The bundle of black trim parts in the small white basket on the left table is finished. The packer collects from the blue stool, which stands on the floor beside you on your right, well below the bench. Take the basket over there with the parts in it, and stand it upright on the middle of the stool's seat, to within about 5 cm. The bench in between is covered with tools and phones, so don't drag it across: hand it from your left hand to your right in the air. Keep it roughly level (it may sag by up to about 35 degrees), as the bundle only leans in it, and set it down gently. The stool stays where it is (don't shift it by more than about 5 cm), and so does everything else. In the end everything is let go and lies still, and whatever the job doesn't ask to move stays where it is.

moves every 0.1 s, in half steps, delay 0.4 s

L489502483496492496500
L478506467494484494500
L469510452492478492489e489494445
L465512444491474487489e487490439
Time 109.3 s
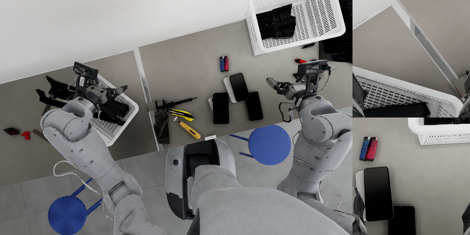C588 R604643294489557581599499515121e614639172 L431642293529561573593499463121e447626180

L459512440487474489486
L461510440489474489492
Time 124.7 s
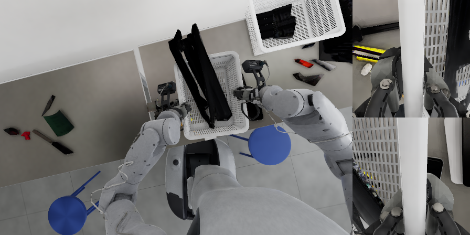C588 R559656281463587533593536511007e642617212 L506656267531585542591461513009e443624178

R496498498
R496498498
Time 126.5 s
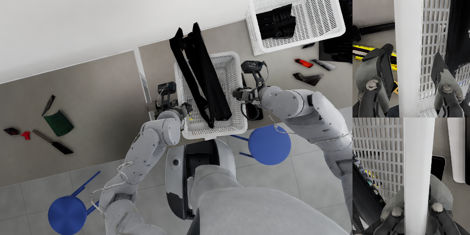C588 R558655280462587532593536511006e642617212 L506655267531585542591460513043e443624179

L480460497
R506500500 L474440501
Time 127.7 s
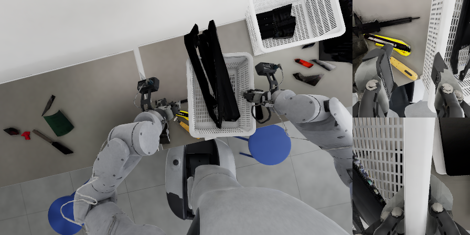C588 R572654277466587536593536503006e650616202 L492633266531585542591461513043e428611182

R573504478500514498495 L496502498
R573504476498512498495e521488437
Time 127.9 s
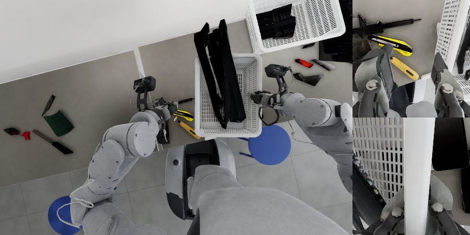C588 R579654275467587537593536499006e653615197 L491632265531585542591461513043e427609182

R573502476498512498495e517488437
R571502478500512500495 Le486480499
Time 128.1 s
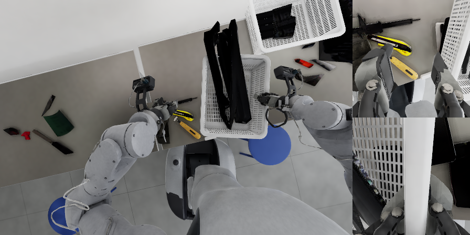C588 R586654274469587539593536494006e657613191 L491632265531585542591461513043e425607182

R570504474500512498495 Le484476499
R572504472498514498495
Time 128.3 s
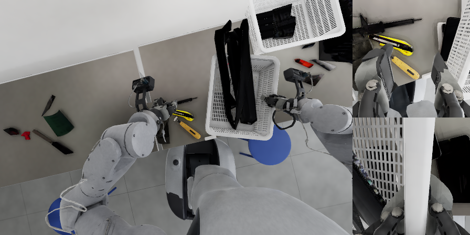C588 R594654272471587540593536490006e659612185 L491632265530586542591461513043e424606182

R568504468498514498495
R568504468498514498495
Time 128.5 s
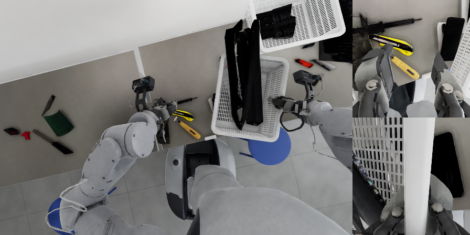C588 R600654270472586542592536487006e661610179 L491632265531585542591461513043e423605182

R564506461498514500495e486502429
R564506459498516500495e476510427 Le488482499
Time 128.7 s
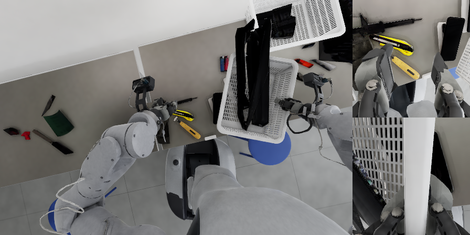C588 R608654268475587543591536482006e663608173 L491632265530586542591462513043e422603182

R560508457498518502495 Le488482499
R559508455498518500495
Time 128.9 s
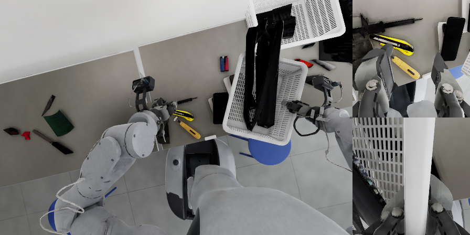C588 R615654265477587544591535477006e663607167 L491632265530586542591461513043e422603182

R557508451498518500495
R553508449498518500495
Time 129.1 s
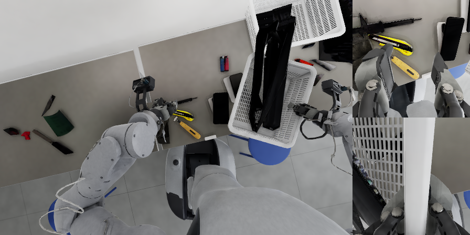C588 R621654262480587545589535472006e661607160 L491631265531585542591461513043e422602182

R551508445498520500495
R549508443500520500495e448504431
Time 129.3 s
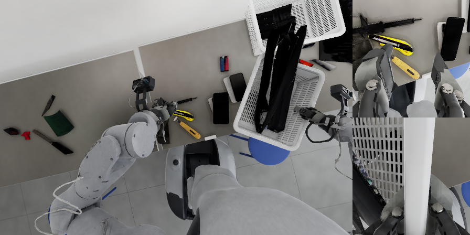C588 R628654258483587547587535466006e658607153 L491632265530586542591461513043e421601182

R545508440500520500495e443504435
R543508440498520502495
